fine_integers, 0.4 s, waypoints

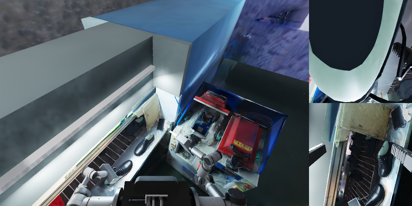R 433 -139 377, 74 51 -43, -13 -52 -84, 92. L 278 333 2, 30 -29 -91, 70 71 1, 91. Camera -52 8 1267, 68 0 -73, 0 -100 0
43297,-13929,37709,-20224,6361,-8240,9200,27844,33260,193,10397,25275,-2204,9115

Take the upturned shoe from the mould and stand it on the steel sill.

43305,-13927,37723,-20218,6362,-8243,9200,27793,33172,1902,10382,25309,-2249,9168
